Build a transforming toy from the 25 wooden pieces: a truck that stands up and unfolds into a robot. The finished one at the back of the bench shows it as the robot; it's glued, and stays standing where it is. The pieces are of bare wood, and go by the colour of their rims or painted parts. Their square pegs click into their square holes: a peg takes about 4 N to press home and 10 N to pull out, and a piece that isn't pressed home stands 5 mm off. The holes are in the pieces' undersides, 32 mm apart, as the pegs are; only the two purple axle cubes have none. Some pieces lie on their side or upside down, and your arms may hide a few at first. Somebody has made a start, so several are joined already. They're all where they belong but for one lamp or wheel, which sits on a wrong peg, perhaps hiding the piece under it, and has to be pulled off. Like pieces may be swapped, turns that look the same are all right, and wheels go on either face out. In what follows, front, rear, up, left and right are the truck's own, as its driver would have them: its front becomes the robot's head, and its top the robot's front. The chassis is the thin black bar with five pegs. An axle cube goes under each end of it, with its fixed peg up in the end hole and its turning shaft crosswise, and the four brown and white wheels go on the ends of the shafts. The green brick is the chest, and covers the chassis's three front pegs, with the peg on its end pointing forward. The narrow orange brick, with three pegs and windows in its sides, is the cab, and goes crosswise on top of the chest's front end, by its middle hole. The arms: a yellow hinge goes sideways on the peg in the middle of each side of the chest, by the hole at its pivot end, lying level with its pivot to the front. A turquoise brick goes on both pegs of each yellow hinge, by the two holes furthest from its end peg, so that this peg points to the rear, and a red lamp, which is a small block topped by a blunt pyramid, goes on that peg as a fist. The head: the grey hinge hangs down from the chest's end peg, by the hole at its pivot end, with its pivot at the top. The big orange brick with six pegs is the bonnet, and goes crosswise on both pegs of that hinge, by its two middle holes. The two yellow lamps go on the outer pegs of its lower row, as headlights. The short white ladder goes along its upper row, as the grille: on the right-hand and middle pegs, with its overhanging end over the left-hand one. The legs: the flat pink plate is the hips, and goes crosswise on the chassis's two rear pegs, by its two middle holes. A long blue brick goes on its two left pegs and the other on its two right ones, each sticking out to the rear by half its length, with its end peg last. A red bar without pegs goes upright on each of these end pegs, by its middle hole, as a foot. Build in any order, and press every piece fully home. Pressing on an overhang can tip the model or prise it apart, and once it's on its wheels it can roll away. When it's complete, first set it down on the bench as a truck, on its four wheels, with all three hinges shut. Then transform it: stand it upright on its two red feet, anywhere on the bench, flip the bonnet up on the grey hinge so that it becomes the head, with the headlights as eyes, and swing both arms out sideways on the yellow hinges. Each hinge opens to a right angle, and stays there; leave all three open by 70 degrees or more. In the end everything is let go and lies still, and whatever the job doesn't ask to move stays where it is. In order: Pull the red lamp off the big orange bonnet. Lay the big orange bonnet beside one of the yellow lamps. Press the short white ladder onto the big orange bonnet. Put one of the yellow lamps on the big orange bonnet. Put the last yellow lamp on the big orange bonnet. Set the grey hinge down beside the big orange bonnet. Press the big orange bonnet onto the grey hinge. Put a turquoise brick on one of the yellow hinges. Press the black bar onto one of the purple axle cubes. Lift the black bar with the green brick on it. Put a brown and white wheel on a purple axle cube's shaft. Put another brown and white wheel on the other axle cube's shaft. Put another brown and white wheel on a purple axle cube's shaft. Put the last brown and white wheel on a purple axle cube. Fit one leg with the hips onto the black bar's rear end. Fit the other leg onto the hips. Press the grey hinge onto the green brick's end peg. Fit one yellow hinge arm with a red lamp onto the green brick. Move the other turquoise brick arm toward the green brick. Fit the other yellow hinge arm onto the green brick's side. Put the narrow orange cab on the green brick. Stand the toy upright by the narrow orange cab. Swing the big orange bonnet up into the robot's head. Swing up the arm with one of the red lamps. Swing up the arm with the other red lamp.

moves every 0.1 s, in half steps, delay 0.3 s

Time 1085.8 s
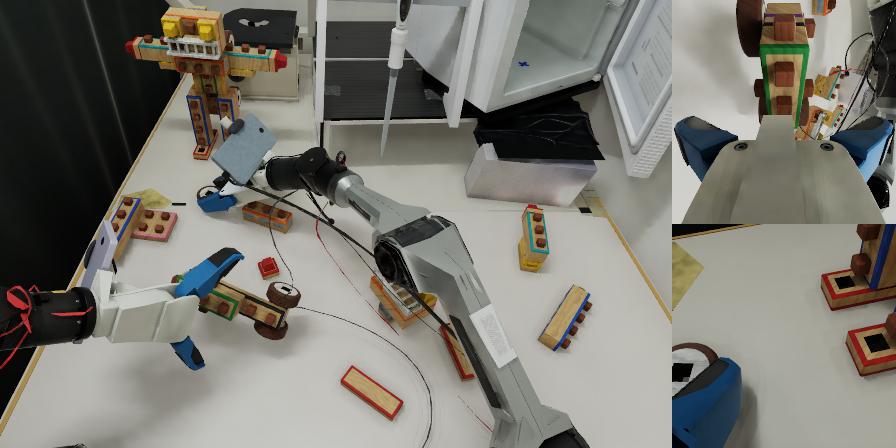C548 R442673421420550533538500592047 L469649340562561548534423554029

R500476500
R502450499
R509428488511492494490
R515410473519482488490
R512420473520482490490
R518430465522478485490
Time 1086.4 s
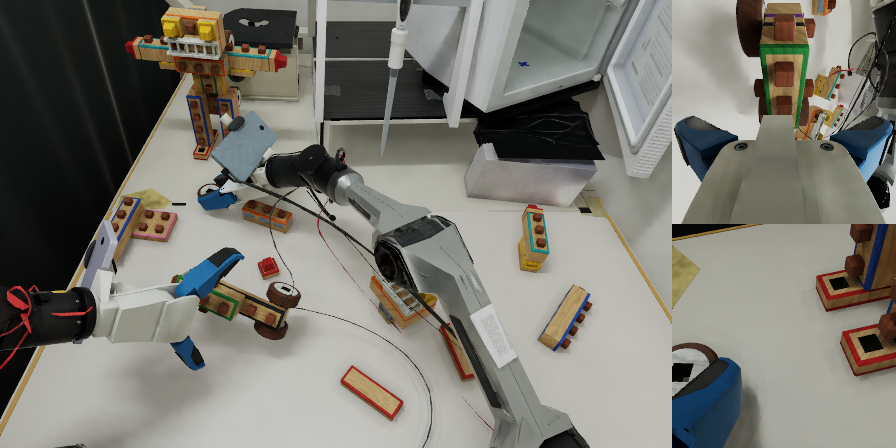C548 R443671421421551534539499592047 L469649340562561548534423554029

R527442456525476480490
R534446446530472477490
R537442443534470476490
R535440442535468477490
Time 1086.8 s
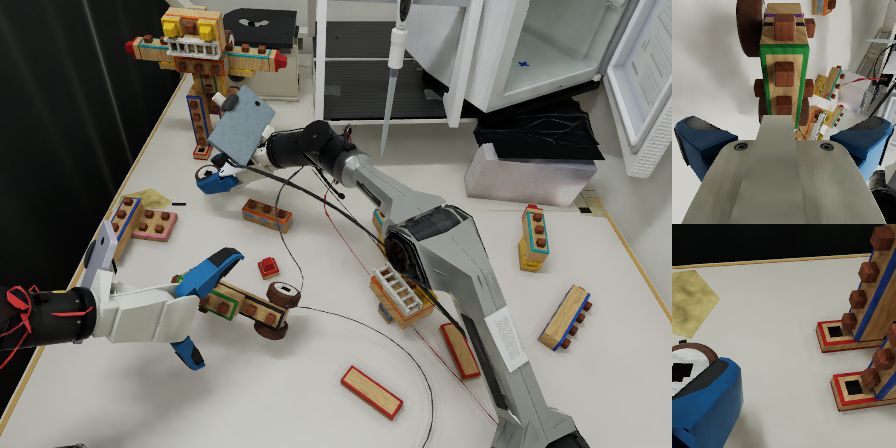C548 R445657419421552533531486594047 L469649340562561548534423554029

R537442440535468477490
R540446438534468476490 L480490510511502511490
R543450435534468476490 L460480524523504525490
R545454434534468476490 L448474531530508535490
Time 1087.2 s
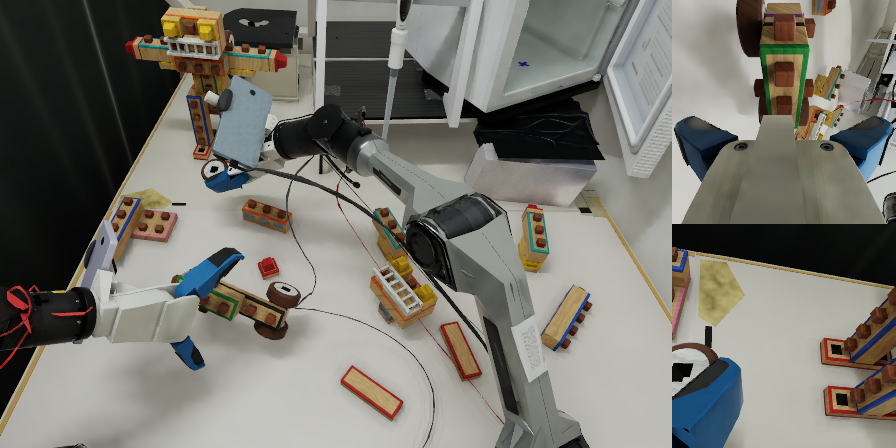C548 R450647411423555531514466593047 L469649340562561548534423554029

R546458433535468477490 L440470534532510538490
R547462430535466477490 L451474526528516539490
R548464429534466476490 L464480516525520539490
R550466428534466476490 L476484509521526537490
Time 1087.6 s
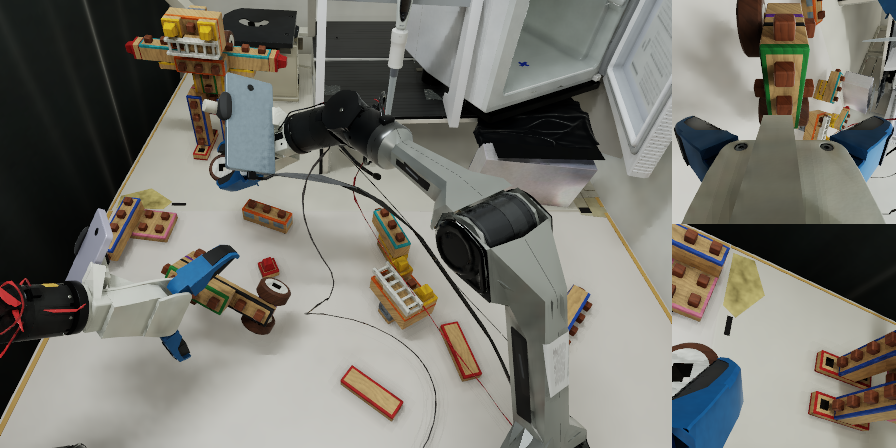C548 R456639404425558530496451587047 L465648342558563551543423547029

R550470428534466478490 L487488506520530535490
R550474425534466478490 L492488503520532535490
R552478424534466478490 L495488507520532532490
R553482425534466478490 L496490508519532534490
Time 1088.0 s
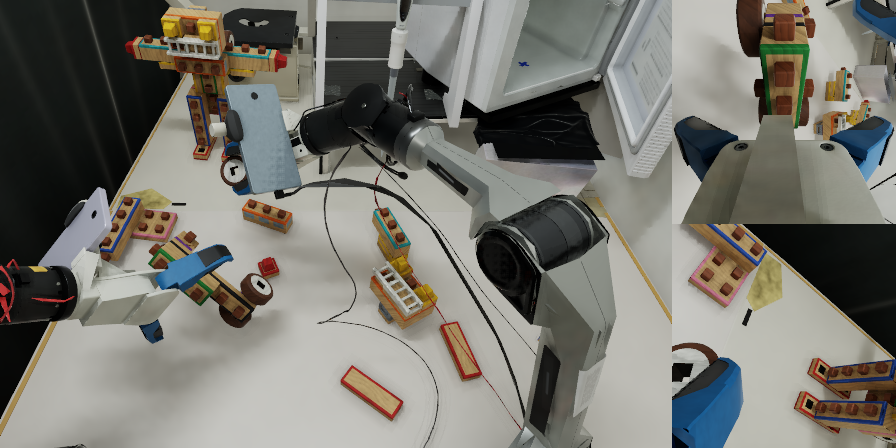C548 R465631393427562529473436572047 L459645344551568554565429528029

R555484424535466477490 L497492510519534534490
R555490424535466477490 L497490512520534532490
R553492422534466478490 L497488515520532532490
R552496421533464477490 L496486518522532531490
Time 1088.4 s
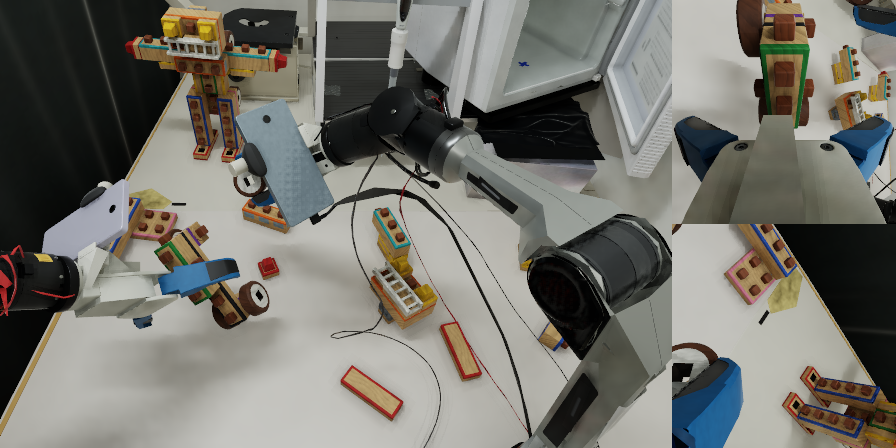C548 R471627383428564528457428555047 L459643342549571551579439509029

R553500418533464477490 L496484521523532533490
R553506418534464478490 L500482523523534533490
R553510418534464478490 L503482523525534531490
R551514419534464478490 L509482524523534530490
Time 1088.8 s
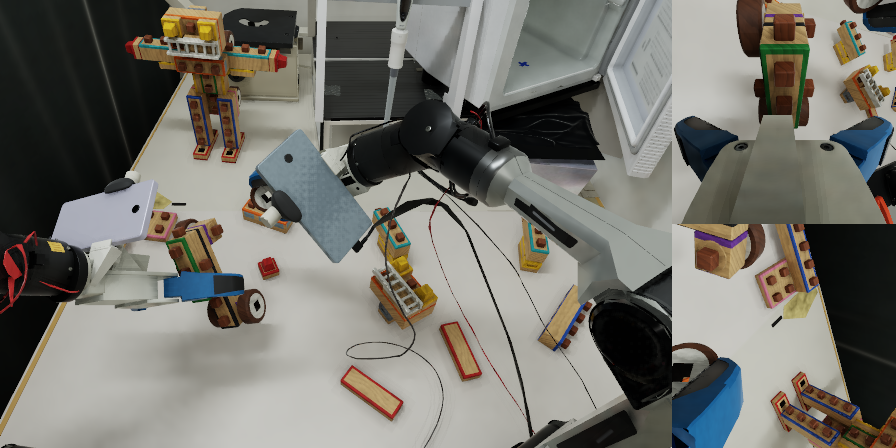C548 R481624370431567528440426530047 L460642342546575548588455484029

R551518419534462478490 L513484523522536528490
R549522420532462480490 L520484520521536527490
R549526420531462478490 L526486517521538527490
R549530420531462478490 L536490510520540525490
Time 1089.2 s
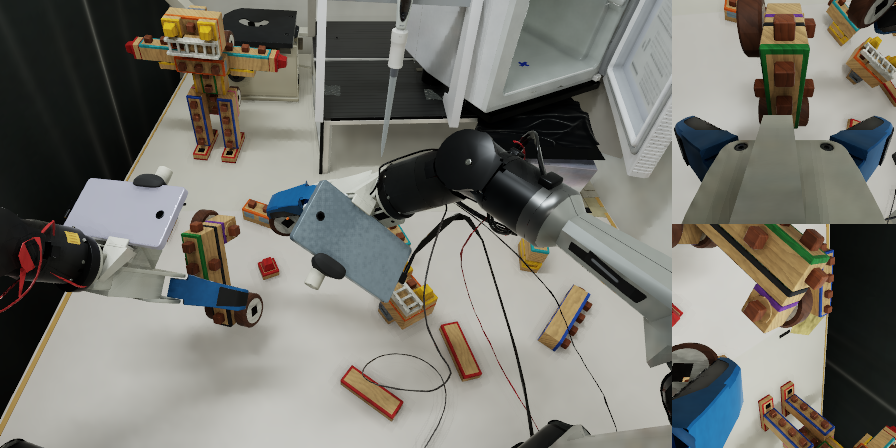C548 R489624358433569528429430504047 L461640343544577546588473462029

R547532424530464479490 L539494508519538524490
R535528447522474485490 L529496511515528516490
R528526455520476487490 L529496511514524514490
R525526457519478488490 L529492511514524512490
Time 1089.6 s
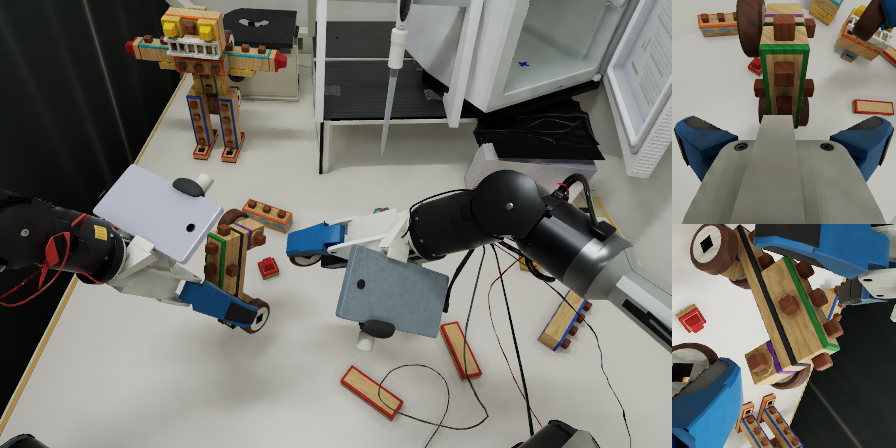C548 R497627346435571527424439478047 L466640342543580542580488441029

R523526459519478488490 L530492509514524512490
R520524464514480489490 L524494511513518510490
R514520476511484491490 L523494513512516509490
R508518484508488494490 L521492511513514507490
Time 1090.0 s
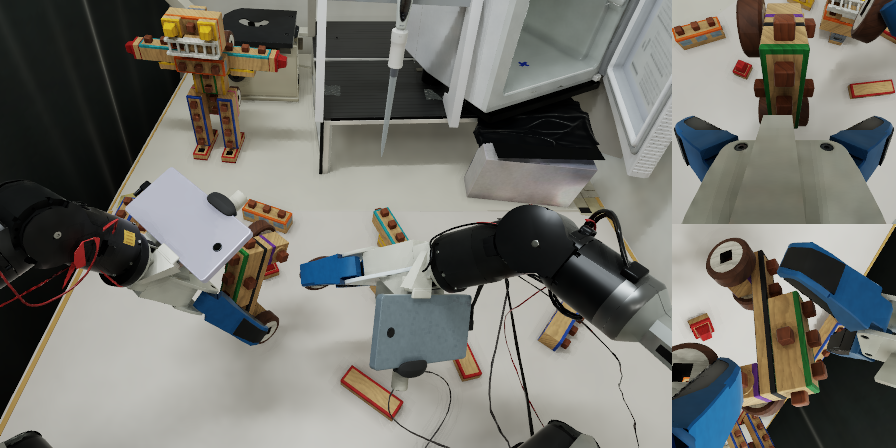C548 R501630339436572528424447462047 L471642340542582538571496429029

R504516489506490495490 L520492512512514506490
R502514493506490495490 L521490514512514506490
R502512496506490495490 L521490517512514506490
R499510496506490495490 L521490514512514506490
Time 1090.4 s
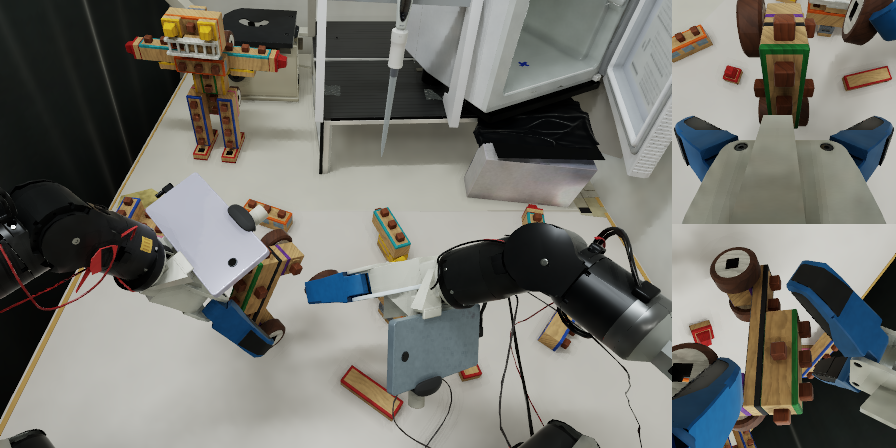C548 R502632336437572527425452454047 L474642338542583536563501423029

R499512496505492496490 L517492515511510504490
R502512496502496496490 L512490519510506503490
R502512496 L509490521508504501490
R503512498 L507488522508502501490
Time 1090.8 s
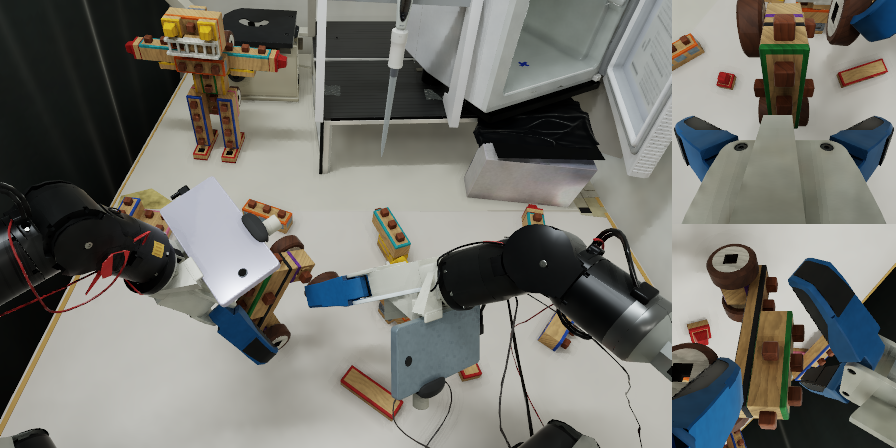C548 R502632336437572527427455449047 L477643337542584535558505419029

R503510500 L506488521508502501490
R503508500 L505488522508502501490
R501506502 L505490522507502499490
L504492518507500499490
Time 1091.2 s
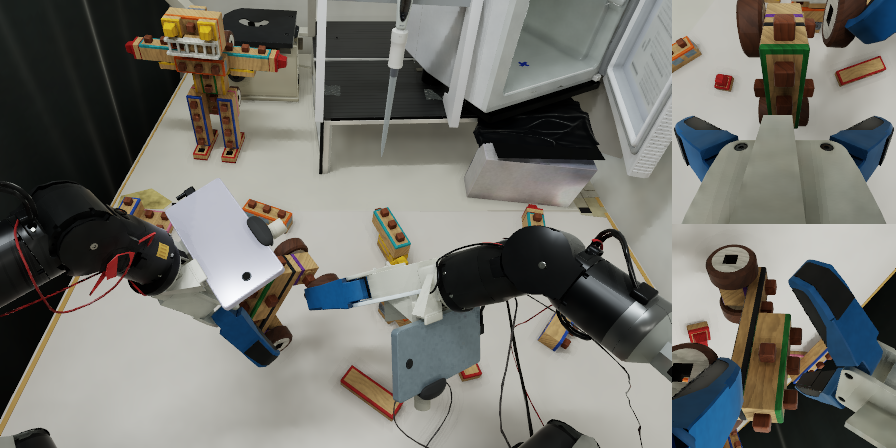C548 R502633335437573527427456448047 L477643336542584534556505418029

L504494515
L504494512
L505494506
L504496502
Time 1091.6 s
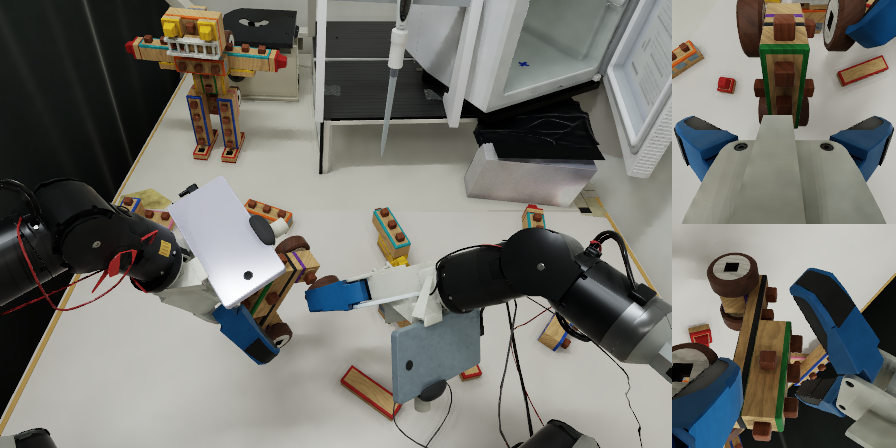C548 R503634335437573527427456448047 L477642338541584535555508417029

hold
hold
hold
hold
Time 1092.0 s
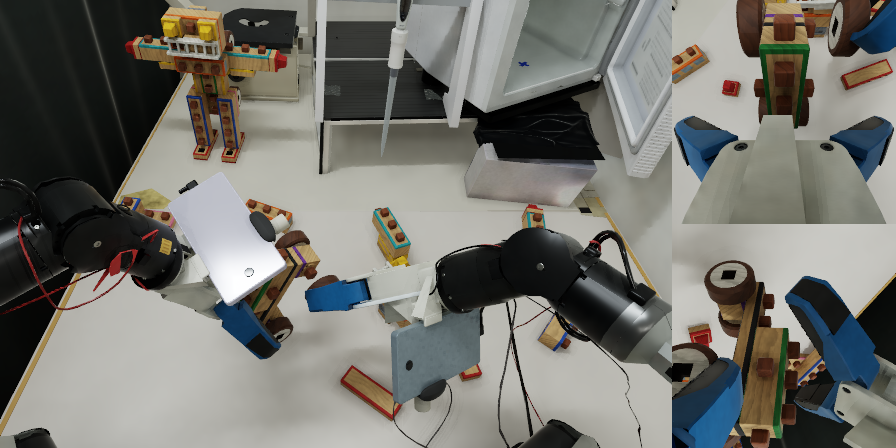C548 R503634335437573527427456448047 L478642339542583537556509417029

hold
R497498505498498501490
R495498509
R492496509
R489490509497498505490
R487486513495500507490
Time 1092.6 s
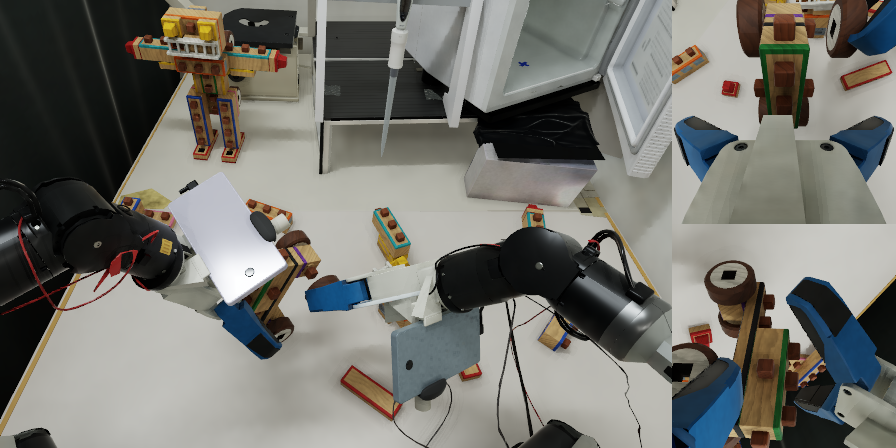C548 R503634336438574526427457447047 L478641339542583537556509417029

R487484510497500505490
R490486503
R493488498
R495488497
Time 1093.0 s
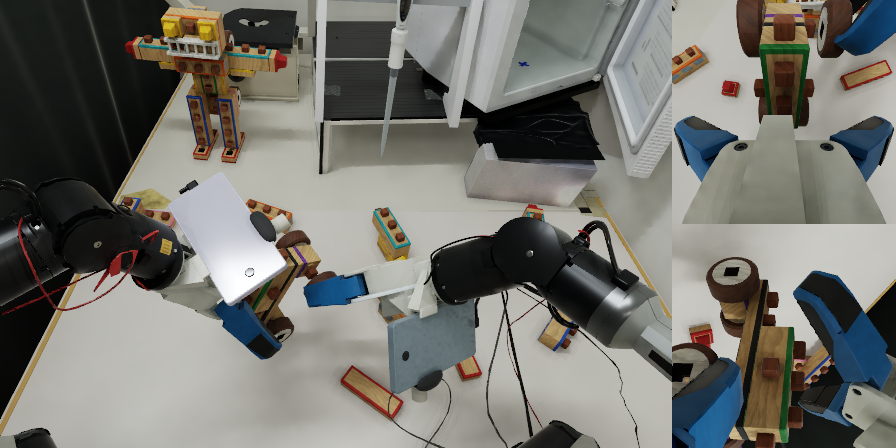C548 R502635338438574525427456448047 L478641339542583537556509417029

R496488495
R496488495
R496492495
R498494497
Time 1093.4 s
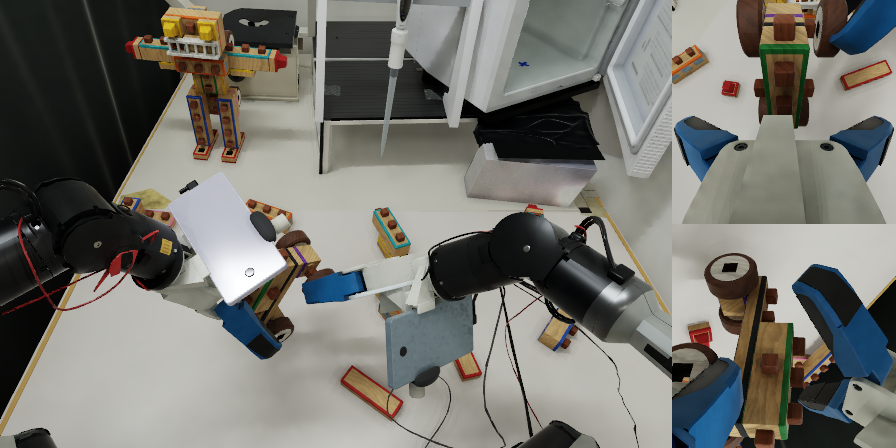C548 R501635339437574525427456448047 L478641339542583537556509417029

hold
hold
hold
hold
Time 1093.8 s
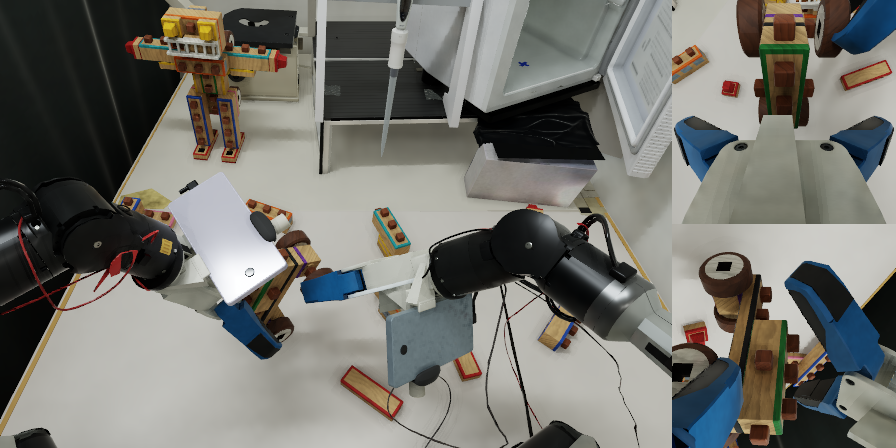C548 R501634338436573524428455448047 L478641339542583537556509417029

R497500505
R493498511
R491498515
R490498513
R495498509
R495498507
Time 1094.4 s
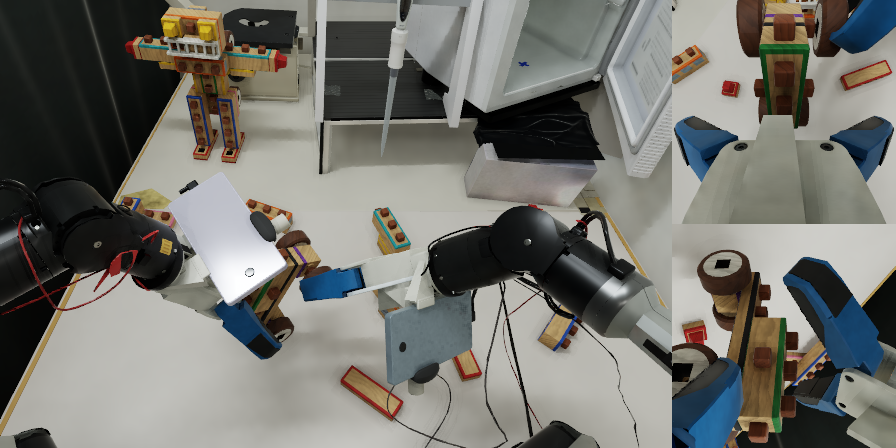C548 R500633339436573524428454448047 L478641339542583537556509417029

R497498505
R497498505
R498498504
R498498504
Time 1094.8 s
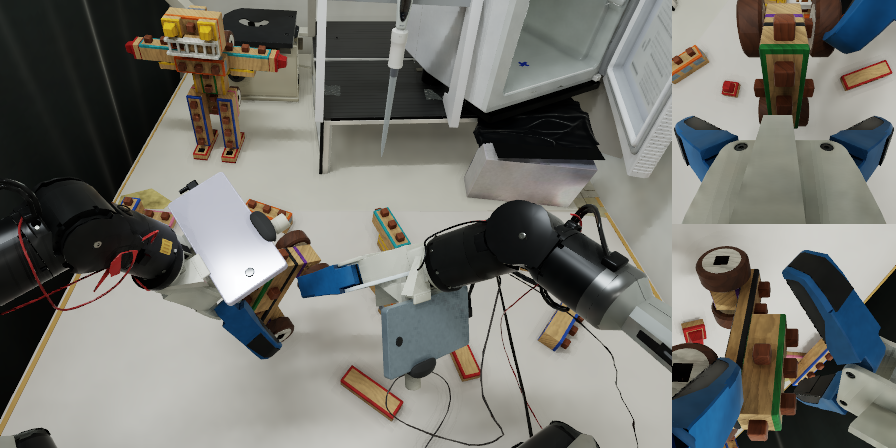C548 R500633340436574524428454448047 L478641339542583537556509417029

R497498502
R497498502
R498498504
R499498506
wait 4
R497492515504502502490 L506504488497504500490
R492484532507504505490 L514506476494508499490
R492478539509506505490 L518506468493510498490
R492470545513508507490 L523508459490512497490
R493470543513510507490 L523508459490514497490
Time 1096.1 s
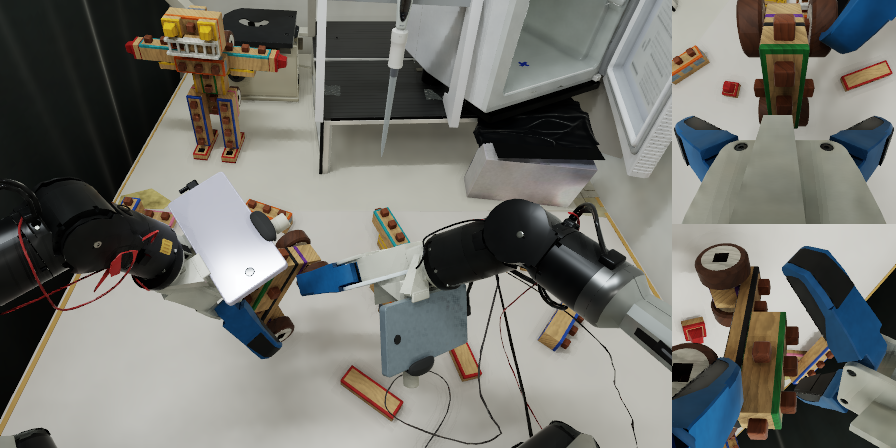C548 R499633341436573524428454448047 L478641339542583537556509418029

R495470542513510507490 L522508457490514497490
R495470542513510507490 L523508459490514497490
R497470541513510507490 L523508459492514499490
R498478530509508505490 L516506469494510499490
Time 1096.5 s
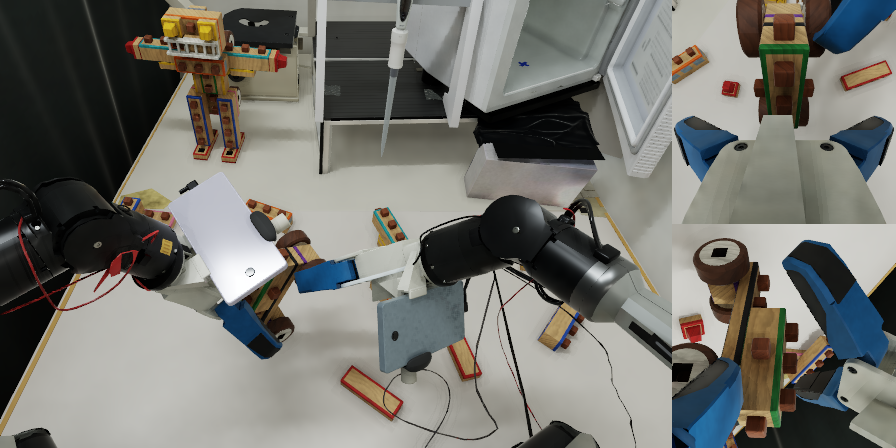C548 R499633342436573524428454448047 L478641339542583537556509418029

R498484520507506505490 L513506477496508498490
R498488514505504503490 L509504483497506500490
R497492510502504503490 L507502487
R499494506501502502490 L505502491499504498490
R501496502 L503502495
R502498496 L502500496500502500490
R504500492498500501490 L500500500
R505502491 L500500500500498500490
R504502489
R504502489
R504502489
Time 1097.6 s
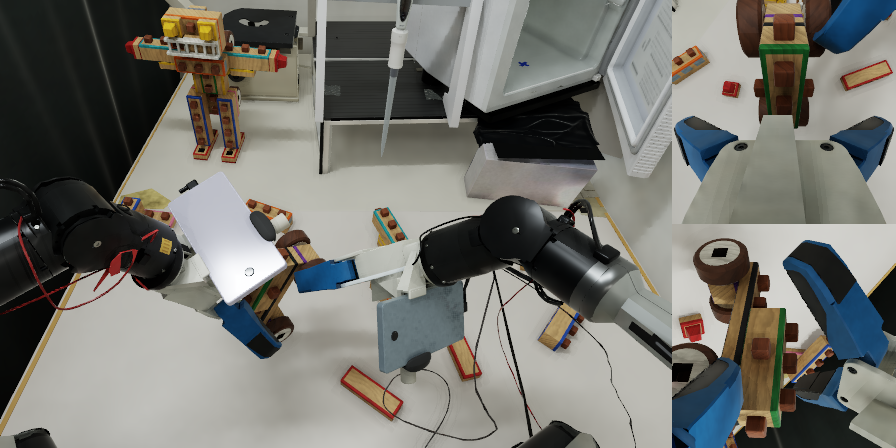C548 R499633342436573524428455448047 L478641339542583537556509417029

R504502489
R504502489
R504502489
R503502490
R501502492
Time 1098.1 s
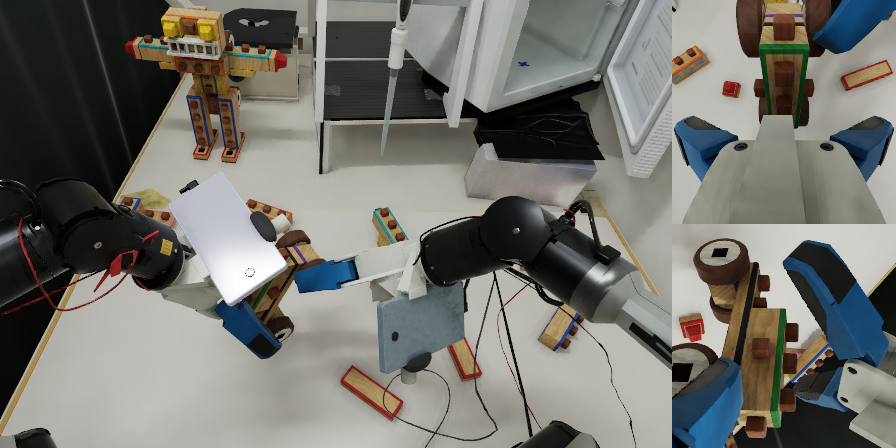C548 R499633342436573524428455448047 L478641339542583537556509417029

R499502493
R501502494
R499502496
R499502496
